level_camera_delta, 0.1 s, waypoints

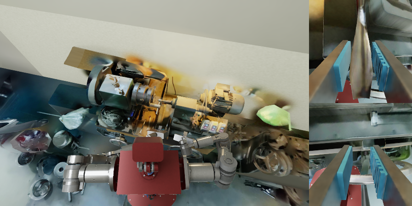R 244 1326 404, 21 91 36, 94 -9 -33, 20. L 89 1362 480, 49 73 47, 87 -40 -29, 24. Camera 1406, 0 88 48, 100 0 0

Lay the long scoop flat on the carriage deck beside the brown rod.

R499500500500500500499 L500501500500500500488
